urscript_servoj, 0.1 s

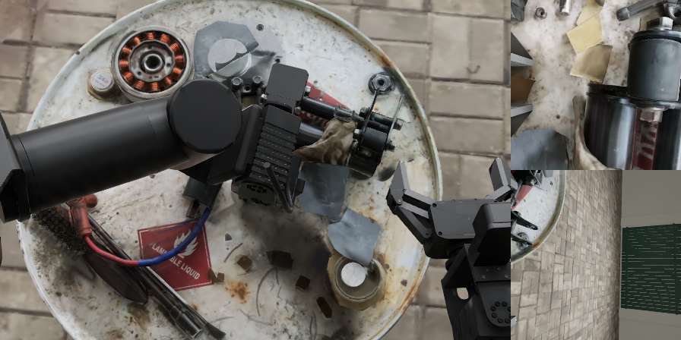R joints 19 -9 -4 -135 -12 39 4, 467 -226 159, 95 15 -27, 15 -99 -2, 107. L joints -73 10 -101 -66 153 37 66, 433 -17 12, 0 0 -100, -14 -99 0, 38. Camera 211 -27 933, 27 3 -96, 11 -99 0
servoj([0.3381, -0.1618, -0.0623, -2.3520, -0.2017, 0.6870, 0.0784]) # right
rq_move(0) # right
servoj([-1.2782, 0.1806, -1.7555, -1.1499, 2.6701, 0.6451, 1.1502]) # left
rq_move(164) # left

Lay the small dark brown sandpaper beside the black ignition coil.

servoj([-1.2798, 0.1807, -1.7547, -1.1537, 2.6739, 0.6431, 1.1543]) # left
rq_move(226) # left
